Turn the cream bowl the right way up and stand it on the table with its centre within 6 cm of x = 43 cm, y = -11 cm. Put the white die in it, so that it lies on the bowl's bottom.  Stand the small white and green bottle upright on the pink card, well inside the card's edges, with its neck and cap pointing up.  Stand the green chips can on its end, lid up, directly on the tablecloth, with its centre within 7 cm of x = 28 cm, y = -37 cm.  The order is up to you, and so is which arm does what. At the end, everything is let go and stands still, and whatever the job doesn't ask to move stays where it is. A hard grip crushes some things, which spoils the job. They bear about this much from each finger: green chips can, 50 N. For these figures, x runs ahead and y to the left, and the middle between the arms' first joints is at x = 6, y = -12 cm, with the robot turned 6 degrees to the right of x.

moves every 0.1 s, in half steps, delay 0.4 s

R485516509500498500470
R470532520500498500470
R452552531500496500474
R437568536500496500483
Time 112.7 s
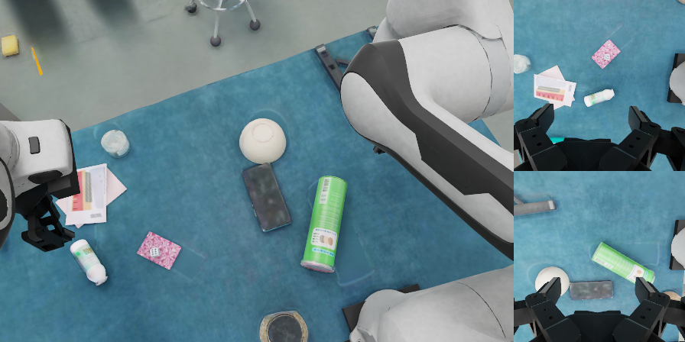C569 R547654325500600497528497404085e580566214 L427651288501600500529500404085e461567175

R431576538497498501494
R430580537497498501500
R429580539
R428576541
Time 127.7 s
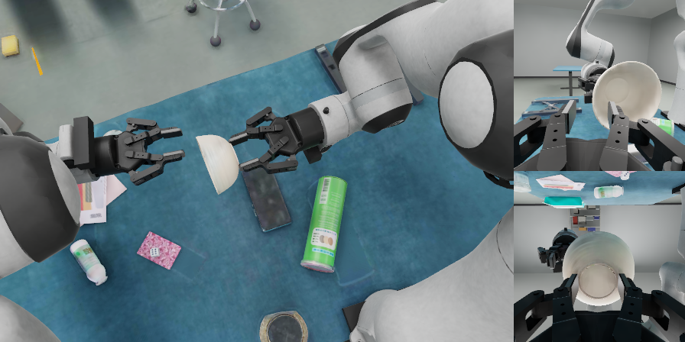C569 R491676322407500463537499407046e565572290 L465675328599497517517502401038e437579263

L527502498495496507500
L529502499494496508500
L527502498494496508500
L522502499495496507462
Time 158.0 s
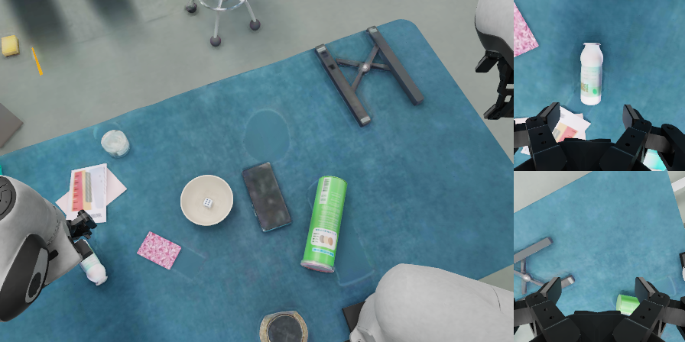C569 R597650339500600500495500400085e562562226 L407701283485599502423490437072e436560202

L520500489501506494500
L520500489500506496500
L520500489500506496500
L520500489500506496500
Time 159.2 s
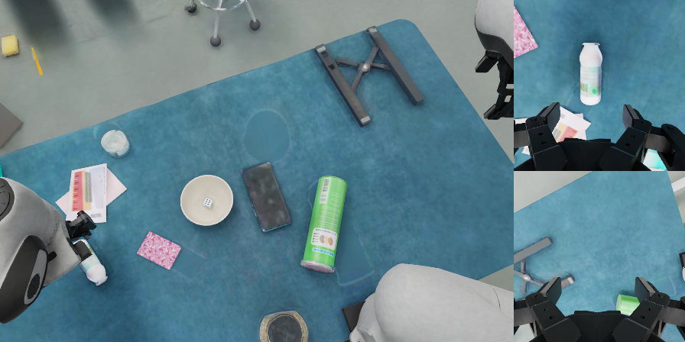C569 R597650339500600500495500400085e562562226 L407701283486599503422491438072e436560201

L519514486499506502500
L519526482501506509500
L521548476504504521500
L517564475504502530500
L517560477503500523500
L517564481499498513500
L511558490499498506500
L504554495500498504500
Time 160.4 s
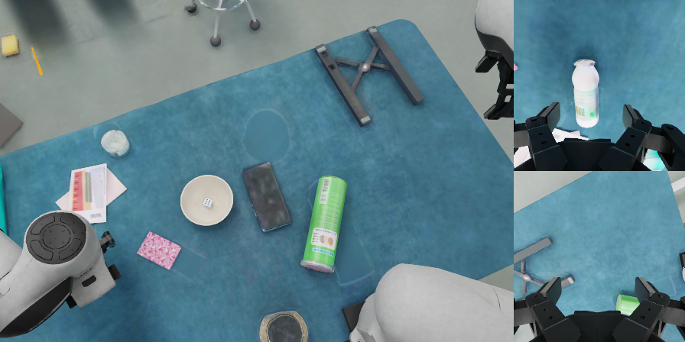C569 R597650339500600500495500400085e562562226 L411711277469595506422478442072e439559214

L501526507
L501528507
L502530505
L502528505
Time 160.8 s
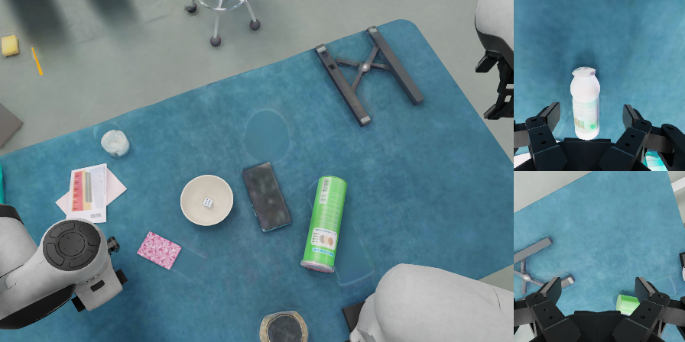C569 R597650339500600500495500400085e562562226 L411716276467594505422476442072e439560223

L504522506
L504518506
L503512508
L503510508
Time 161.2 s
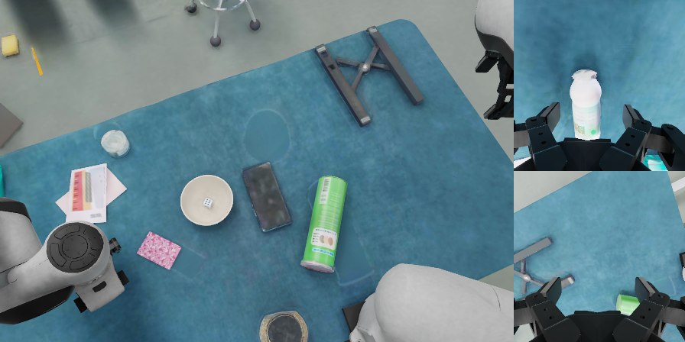C569 R597650339500600500495500400085e562562226 L411718276466594506423476442072e438561228

L503508508
L503508508
L504508506
L504508506
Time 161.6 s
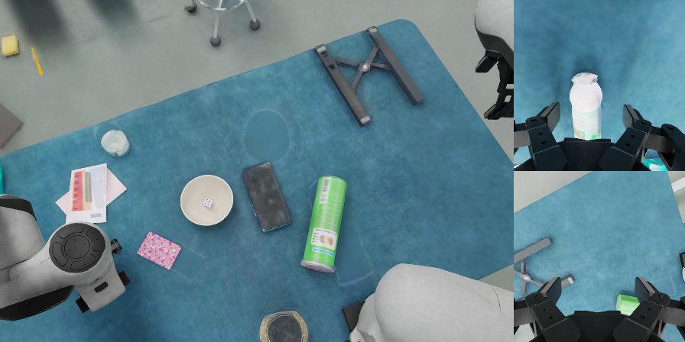C569 R597650339500600500495500400085e562562226 L411720276466594505423476442072e438561231

L504508506
L504508506
L504508506
L504508506
L503506503
L501504503
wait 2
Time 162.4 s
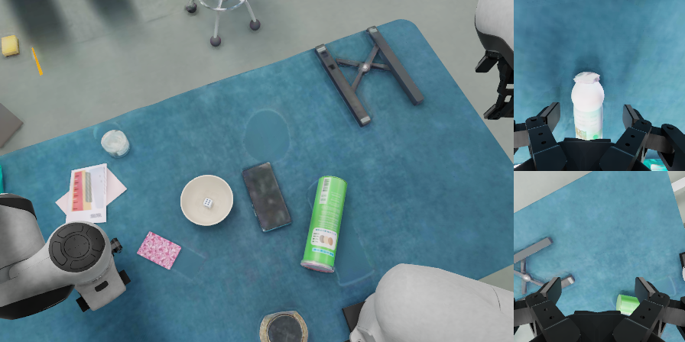C569 R597650339500600500495500400085e562562226 L411720277467594505423476441072e438562232

hold
hold
L500500500502500501460
L498500499502500501460
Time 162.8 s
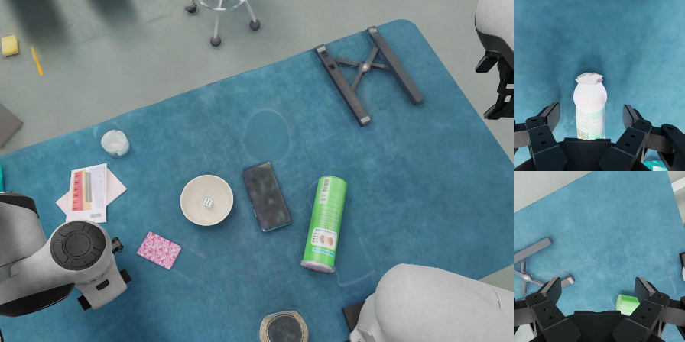C569 R597650339500600500495500400085e562562226 L411721277467594505423476441072e438562233

L498500499500500500460
L500500500500500500460
L500500500500500500460
L500500500500500500461
L498500499500500500467
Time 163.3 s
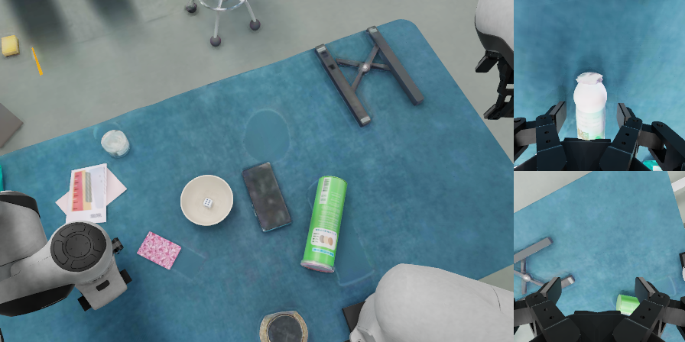C569 R597650339500600500495500400085e562562226 L411721277467594506423477441054e438562233

L498500499500500500467
L498500499500500500467
hold
hold
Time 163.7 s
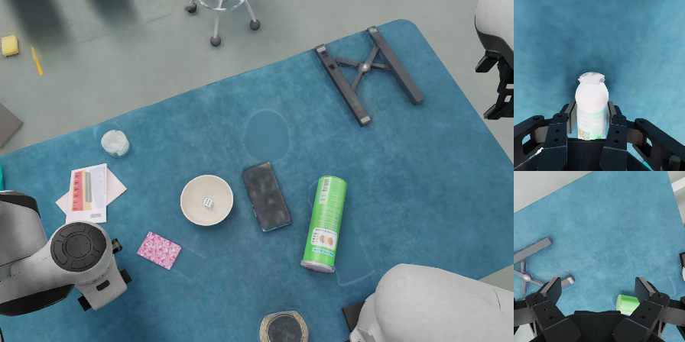C569 R597650339500600500495500400085e562562226 L411721277467594506423477441033e438562233

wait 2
L498478504
L496454509498498499490
L506426511490496489490
L517402507483494479490
L535404494474494469490e506478324
L558410481469494461490e497486340
L580422476465494450490e487494373
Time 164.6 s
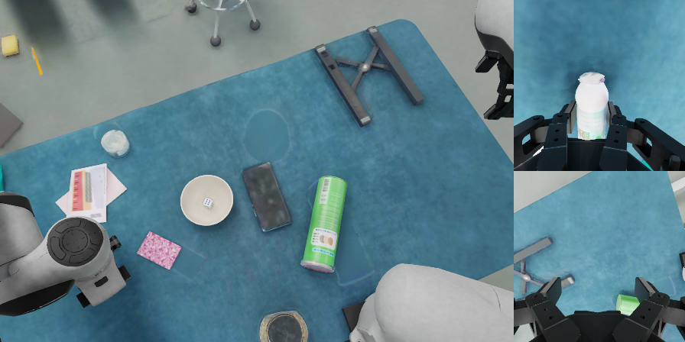C569 R597650339500600500495500400085e562562226 L411719279468595505423477440033e438562231

L592436474464494443490
L591446481464496443490
L580454487467496446490
L572460490466496448490
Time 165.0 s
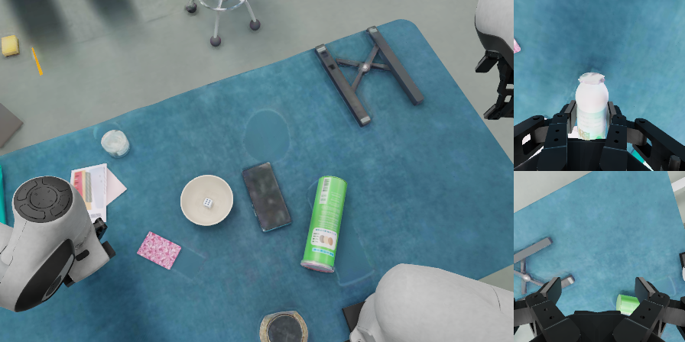C569 R597650339500600500495500400085e562562226 L409709282476597494426477436033e440559218

L569466493466496448490
L565472495466496448490
L562478498465496450490
L561484500465496450490
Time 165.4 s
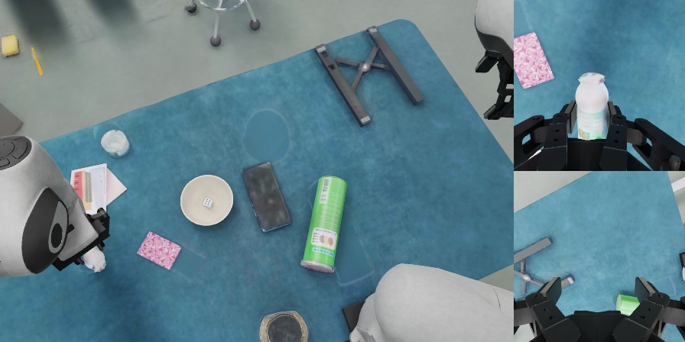C569 R597650339500600500495500400085e562562226 L419701280500597477426485434033e438559211

L561486505465494450490
L560488506466494448490
L560490508466494448490
L559490510466494448490
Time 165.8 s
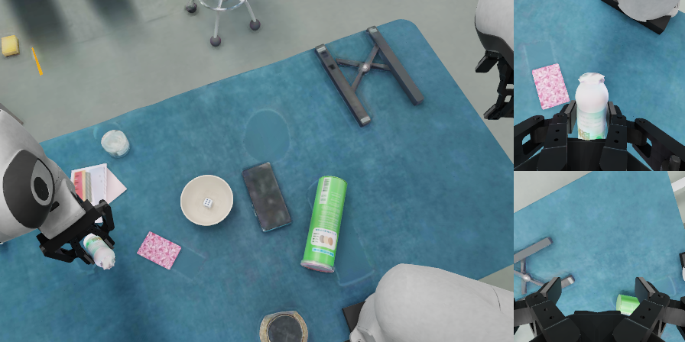C569 R597650339500600500495500400085e562562226 L425697280522591464428491432033e439559219

L559490515468494447490
L556488516469492445490
L556488517471490446490
L555488519472488444490
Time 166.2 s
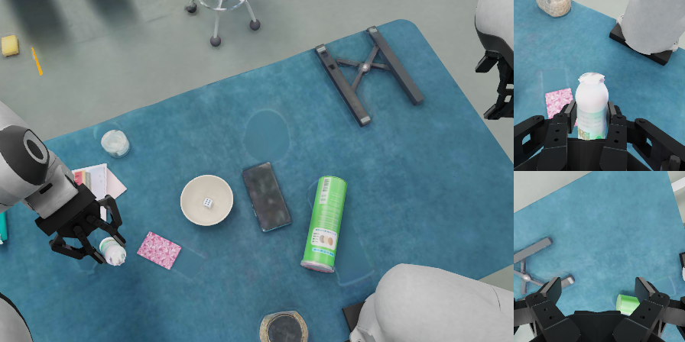C569 R597650339500600500495500400085e562562226 L432696280542577452431493428033e444562235

L557486520472488444490
L556492522475488446490
L551498524478488449490
L544498523486490457490
